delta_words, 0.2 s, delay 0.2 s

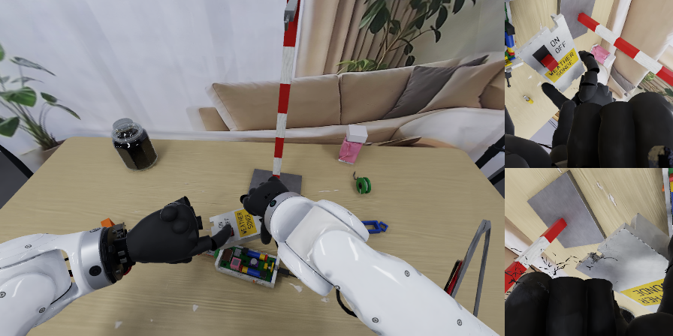R 33 463 275, -13 99 3, 24 6 -97, 70, tips -15 -97 213, 2 -189 207, -4 -128 129, 4 -129 100, 23 -132 101. L -102 404 206, 27 89 37, 83 -41 37, 70, tips -43 112 201, -25 202 197, -21 139 96, -6 135 87, 10 128 81. Camera 621, -1 74 68, 100 1 0

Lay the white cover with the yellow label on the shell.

R down 25 near 22 tipnear 2 cw 12 tipleft 2 close 44t500500500i500500500 L left 22 down 19 away 4 tipnear 10 ccw 13 tipright 7 close 1
